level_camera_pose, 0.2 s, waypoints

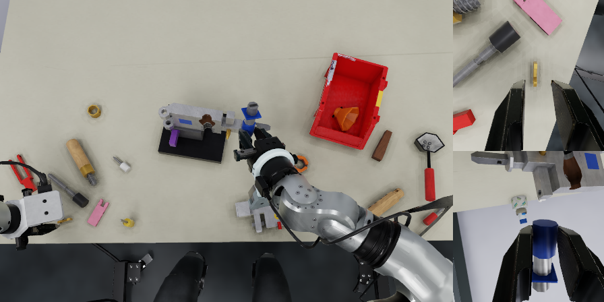R 37 627 200, -33 59 74, -94 -23 -24, 20. L -329 770 72, 31 95 8, 26 0 -97, 22. Camera 823, 0 97 26, 100 0 0
R509657300467559574406477476020 L418692268531595508526500403022

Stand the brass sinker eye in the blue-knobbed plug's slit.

R507655300464555576407484468005 L418692268531595508525500403023
